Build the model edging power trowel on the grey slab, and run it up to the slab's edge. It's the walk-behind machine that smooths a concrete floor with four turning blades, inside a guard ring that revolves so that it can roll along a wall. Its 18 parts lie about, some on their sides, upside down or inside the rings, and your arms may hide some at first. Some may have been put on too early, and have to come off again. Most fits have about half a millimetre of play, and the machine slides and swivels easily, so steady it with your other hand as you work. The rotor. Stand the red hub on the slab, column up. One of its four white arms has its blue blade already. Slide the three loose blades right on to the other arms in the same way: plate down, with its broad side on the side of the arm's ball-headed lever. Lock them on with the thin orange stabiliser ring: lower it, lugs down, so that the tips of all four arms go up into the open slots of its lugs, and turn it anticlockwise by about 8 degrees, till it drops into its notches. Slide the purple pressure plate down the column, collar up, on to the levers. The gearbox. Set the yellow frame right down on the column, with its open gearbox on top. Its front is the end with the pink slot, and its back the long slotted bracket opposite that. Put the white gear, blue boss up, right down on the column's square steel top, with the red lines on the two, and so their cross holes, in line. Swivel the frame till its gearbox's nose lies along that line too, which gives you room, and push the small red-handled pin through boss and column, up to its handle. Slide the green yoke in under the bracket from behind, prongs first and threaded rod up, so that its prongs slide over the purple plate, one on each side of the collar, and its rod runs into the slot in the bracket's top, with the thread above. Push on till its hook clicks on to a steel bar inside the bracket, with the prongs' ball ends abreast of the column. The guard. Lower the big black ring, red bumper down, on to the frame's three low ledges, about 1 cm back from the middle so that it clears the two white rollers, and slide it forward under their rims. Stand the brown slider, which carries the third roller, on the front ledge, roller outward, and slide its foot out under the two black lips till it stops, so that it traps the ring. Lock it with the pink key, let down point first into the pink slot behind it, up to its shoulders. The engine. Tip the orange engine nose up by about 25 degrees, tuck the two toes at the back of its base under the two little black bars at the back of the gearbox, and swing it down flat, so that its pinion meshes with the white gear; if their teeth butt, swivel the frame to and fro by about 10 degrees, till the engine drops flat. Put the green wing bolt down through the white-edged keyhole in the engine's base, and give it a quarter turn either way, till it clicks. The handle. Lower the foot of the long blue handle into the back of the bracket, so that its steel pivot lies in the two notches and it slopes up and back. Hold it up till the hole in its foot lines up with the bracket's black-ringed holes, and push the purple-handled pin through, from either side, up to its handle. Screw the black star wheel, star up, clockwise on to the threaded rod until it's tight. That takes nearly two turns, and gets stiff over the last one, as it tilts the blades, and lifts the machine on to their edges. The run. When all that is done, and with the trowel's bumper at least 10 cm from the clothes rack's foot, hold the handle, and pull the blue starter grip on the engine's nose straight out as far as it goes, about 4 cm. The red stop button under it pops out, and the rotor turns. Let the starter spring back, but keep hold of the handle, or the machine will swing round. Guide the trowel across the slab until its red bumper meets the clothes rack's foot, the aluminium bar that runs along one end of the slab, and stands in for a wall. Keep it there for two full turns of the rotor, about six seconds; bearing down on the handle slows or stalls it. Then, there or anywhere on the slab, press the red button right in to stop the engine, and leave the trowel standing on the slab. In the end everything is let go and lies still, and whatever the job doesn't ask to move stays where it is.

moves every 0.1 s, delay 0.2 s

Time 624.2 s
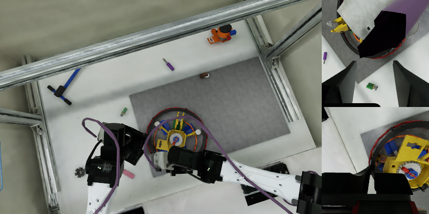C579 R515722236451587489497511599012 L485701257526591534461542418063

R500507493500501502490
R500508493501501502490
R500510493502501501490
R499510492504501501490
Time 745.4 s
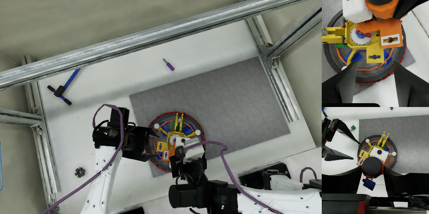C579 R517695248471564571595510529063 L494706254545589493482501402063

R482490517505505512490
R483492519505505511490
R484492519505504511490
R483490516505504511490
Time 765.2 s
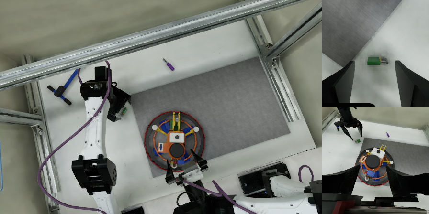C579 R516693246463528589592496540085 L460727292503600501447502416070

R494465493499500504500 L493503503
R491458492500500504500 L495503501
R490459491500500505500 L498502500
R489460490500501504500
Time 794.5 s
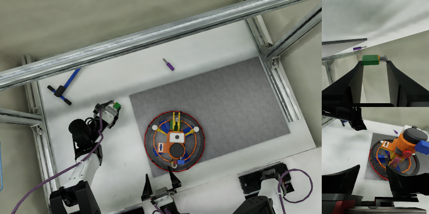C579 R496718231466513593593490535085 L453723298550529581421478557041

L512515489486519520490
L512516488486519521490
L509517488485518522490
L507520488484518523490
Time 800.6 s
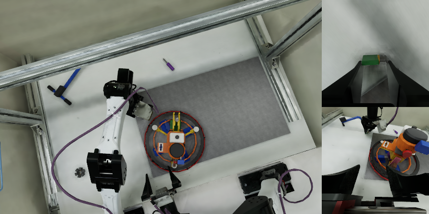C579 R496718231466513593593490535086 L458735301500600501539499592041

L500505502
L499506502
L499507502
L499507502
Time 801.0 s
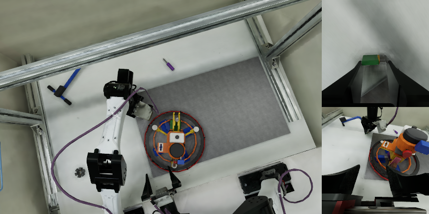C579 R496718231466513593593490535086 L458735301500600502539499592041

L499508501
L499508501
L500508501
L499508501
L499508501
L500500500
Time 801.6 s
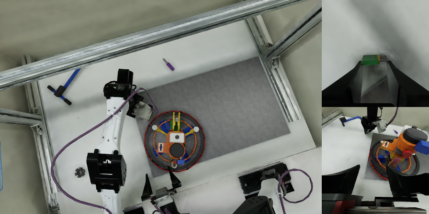C579 R496718231466513593593490535086 L458735301500600502539498592041

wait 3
L500500501
L500501501
L500502501
L500503501
L500504501
L500505501
L500506501
L500507501
L500507501
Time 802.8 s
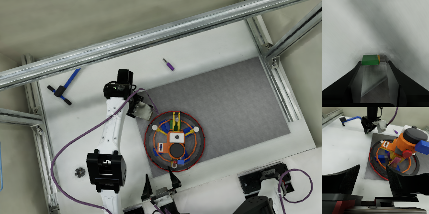C579 R496718231466513593593490535086 L458735301500600503540498592041

L500508500
L500508499
L500508499
L500508498
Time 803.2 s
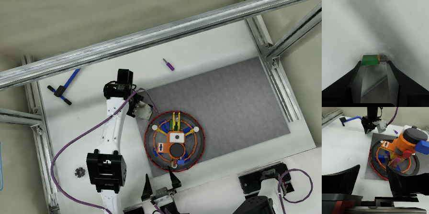C579 R496718231466513593593490535086 L458735302500600504540497592041

L500508498
L500508498
L500508497
L500507497
L500507497
L500507497
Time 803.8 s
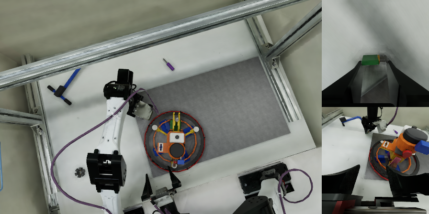C579 R496718231466513593593490535086 L458735302500600504540496592041

L500505497
L500504497
L500503497
L500501497
L500501497
L500501497
L500501497499499500524
L500501497499499500524
L500501497499499500523
hold
L500496500
L500495501
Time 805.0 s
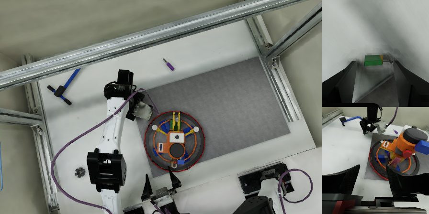C579 R496718231466513593593490535086 L458737301500600503540498592064

L500495501
L500495501
L500494501
L500490501
L500486501
L500478501
L500471502
L500467501
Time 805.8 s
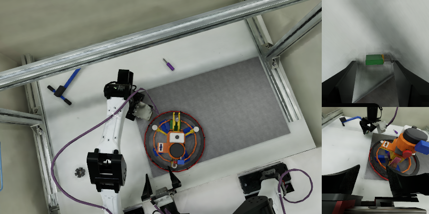C579 R496718231466513593593490535086 L458736301500600502539498592064

L500466500
L500475498
L500484496
L500490497
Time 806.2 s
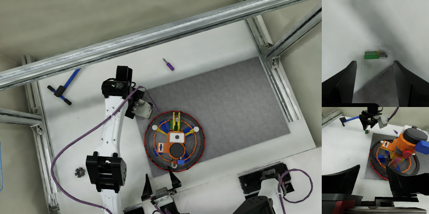C579 R496718231466513593593490535086 L458729302500600503539497592064

L500491499
L500491500
L500491501
L500491502
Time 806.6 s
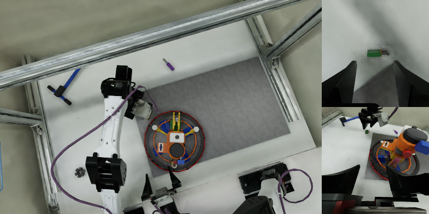C579 R496718231466513593593490535086 L458728301500600501539499592064

L500491502
L500492502
L500493502
L500494501
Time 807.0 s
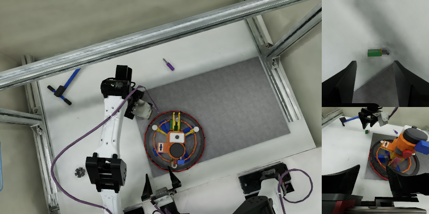C579 R496718231466513593593490535086 L458727301500600501539499592064

L500494501
L501495501
L501498501
L500501500
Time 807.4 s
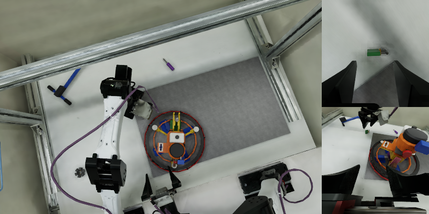C579 R496718231466513593593490535086 L458726301500600503539498592064

hold
L500502500
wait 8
L500501499501498497476
L500500499503495493476
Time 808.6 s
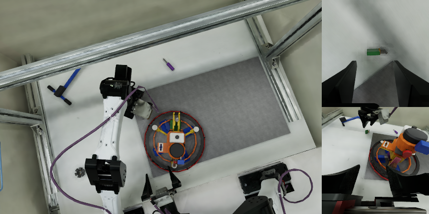C579 R496718231466513593593490535086 L458725301500600503539497592064

L499499498505490488482
L498496498507487484500
L499493500510484481500
L501493502511483479500
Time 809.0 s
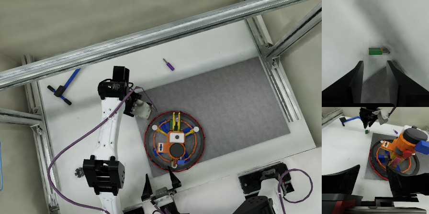C579 R496718231466513593593490535086 L458726300505600504534495594040

L504495503512483478500
L505496505512483477500
L505497506512483476500
L505497507512483476500
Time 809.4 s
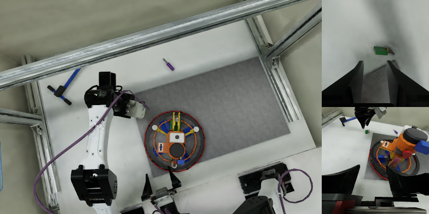C579 R496718231466513593593490535086 L456725297521597512516484597040

L505496507513483476500
L506496507513483476500
L506494508513483476500
L505493510514483476500
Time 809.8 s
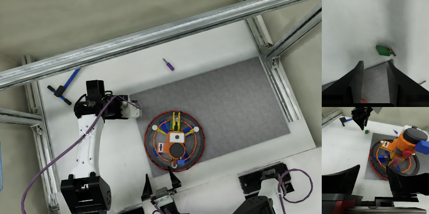C579 R496718231466513593593490535086 L455726295537590525495475597040

L505493510514483476500
L504494509514484476500
L504493510514484476500
L503492511515484476500
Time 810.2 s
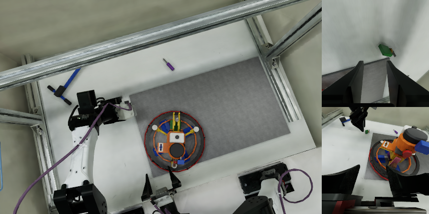C579 R496718231466513593593490535086 L455726293547579539472471592040

L502492511515484476500
L502490511516484477500
L501489511516484477500
L501487511516484478500
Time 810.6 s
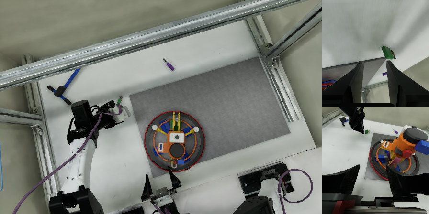C579 R496718231466513593593490535086 L455729292553565554450473582040

L500486512517485479500
L499485512517486480500
L498484511517486481500
L497485510517486481500
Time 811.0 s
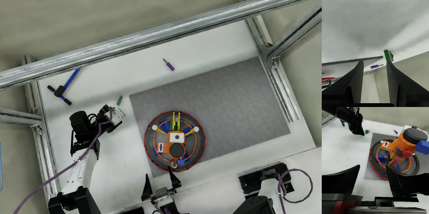C579 R496718231466513593593490535086 L454730291554550568431479570040

L497488509516486481500
L496493507514487481500
L497498505513487481500
L496499503512486482500
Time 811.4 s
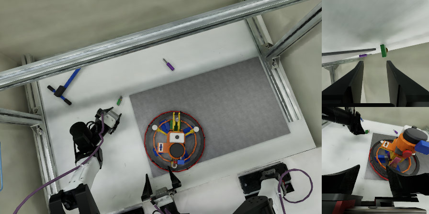C579 R496718231466513593593490535086 L454728292549533581419485556040

L497497503512487484500
L496495504512487487500
L496492505510491492500
L496493504508493495500
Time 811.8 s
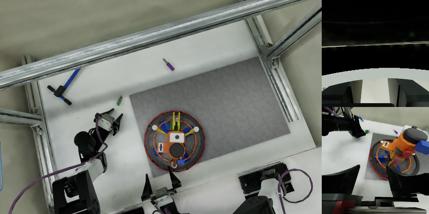C579 R496718231466513593593490535086 L454730292545519587411497546040

L496494503506495498500
L497498501504496499500
L498503500502497500500
L498505499
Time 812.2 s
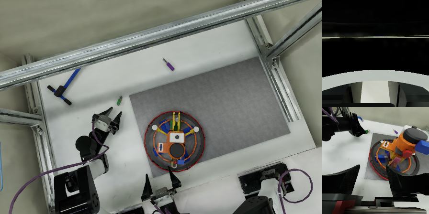C579 R496718231466513593593490535086 L453728293541512591409499541040

L499505499
L499503499
hold
hold
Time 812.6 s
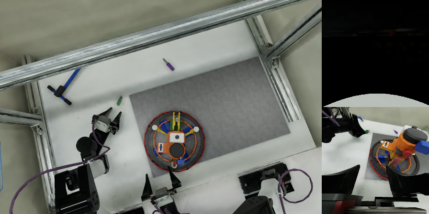C579 R496718231466513593593490535086 L452729293539511592408499539040

hold
hold
hold
L501501500
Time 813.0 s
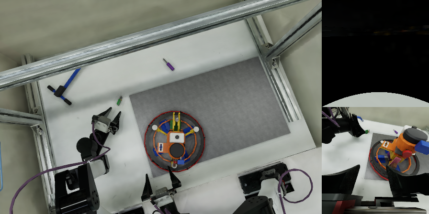C579 R496718231466513593593490535086 L452728293538510592408498538040

hold
hold
hold
hold
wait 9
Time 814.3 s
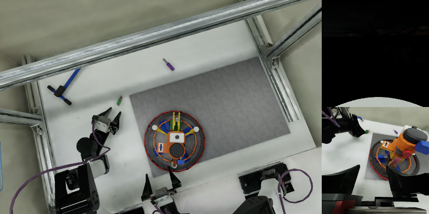C579 R496718231466513593593490535086 L452729293538510592408498538040

L502502504
L503504507
L504506513
L503506518
L502503521
L501502520
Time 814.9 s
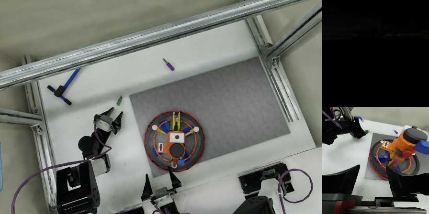C579 R496718231466513593593490535086 L454731294540512591408499540040

L500501516
L499499514
L499499513
L500499513
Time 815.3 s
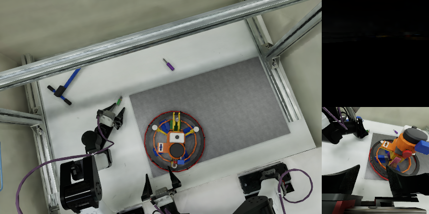C579 R496718231466513593593490535086 L456733299540511591409498540040

L500499511
L499500511
L499500511
L498499510
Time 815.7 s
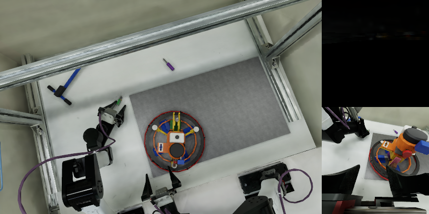C579 R496718231466513593593490535086 L457733301540511591409498540040

L498499508
L498499505
L497498505
L497498505
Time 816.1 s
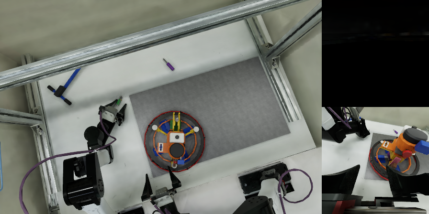C579 R496718231466513593593490535086 L457733303540511591408498540040

L497497505
L498498504
L499499502
hold
hold
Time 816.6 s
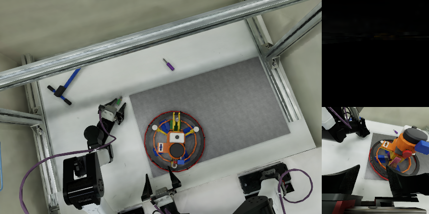C579 R496718231466513593593490535086 L456733304538511592408498539040

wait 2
L499499500
L498499501
L496499501
L495499501
L495500500
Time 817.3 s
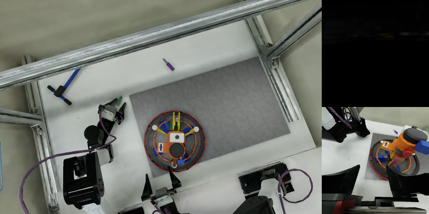C579 R496718231466513593593490535086 L456733304538511592408498539040

L496501499
L497501499500500499460
L498501498500500499460
L498501499500500499474
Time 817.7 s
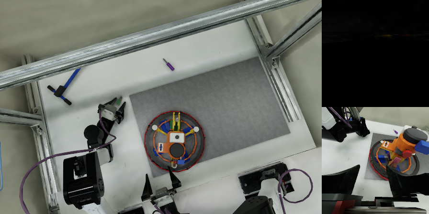C579 R496718231466513593593490535086 L456733304538510592408498538034

L498500499500500500494
L498500499500500500494
L498500499500500500494
hold
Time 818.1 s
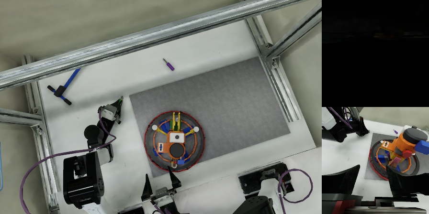C579 R496718231466513593593490535086 L456733304538510592408498538008

hold
hold
hold
hold
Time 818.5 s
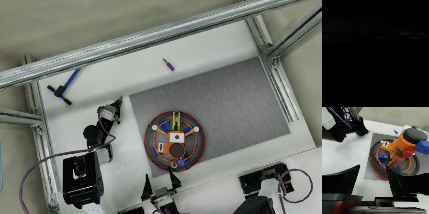C579 R496718231466513593593490535086 L456733304538510592408499538008

L501496499
L502491499
L503484499
L503477499500501500494
L506472496498501500494
L508468494497500501494
L514468488493499502494
L516472483489498503494
L521477478484496504494
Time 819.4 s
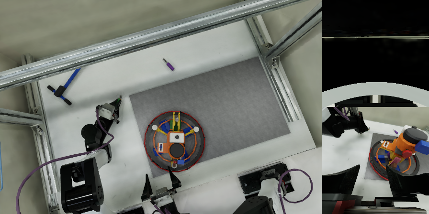C579 R496718231466513593593490535086 L456727304538512592408500538007

L522481475481495505494
L521487472477494505494
L520492469475493506494
L519496467473492506494
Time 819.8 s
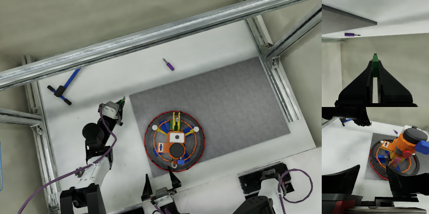C579 R496718231466513593593490535086 L462716300537522590407502538007

L518493468474492507494
L518489469474492507494
L517487467474492507494
L518487464472491508494
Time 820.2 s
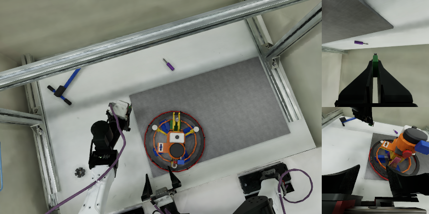C579 R496718231466513593593490535086 L470712292532542585406505533007

L519488460471491508494
L520488456470490508494
L519489453470490508494
L518490451469489509494
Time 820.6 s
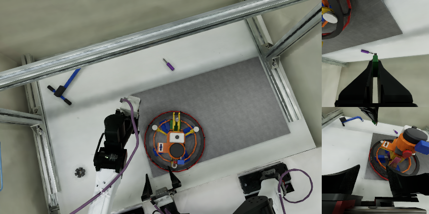C579 R496718231466513593593490535086 L478707285526562574404507528007

L518491451469489509494
L518496450467489510494
L517503449466489511494
L516506447465490511494
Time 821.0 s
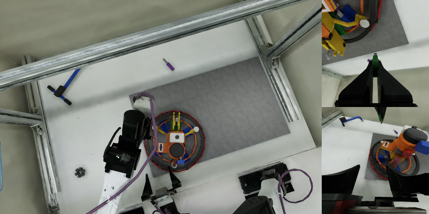C579 R496718231466513593593490535086 L488700276520579559403508522007

L514504447467490511494
L507502456475492510494
L504501460478493509494
L502500464481494509494
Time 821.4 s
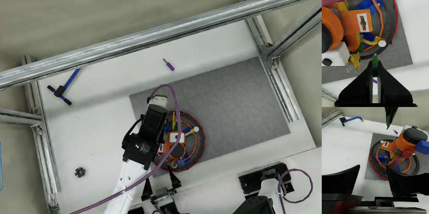C579 R496718231466513593593490535086 L496700267512593535401508513008

L504499469483495508494
L504501473485496508494
L501503474487497507494
L498505480491498506494
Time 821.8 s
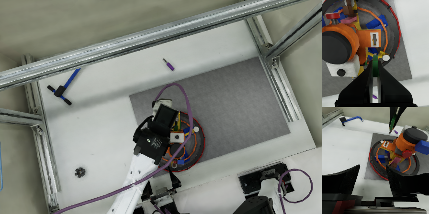C579 R496718231466513593593490535086 L500700260507598520400505508008

L496506484494499505494
L496507487496500504493
L496508488496500504494
L496510488496501504494
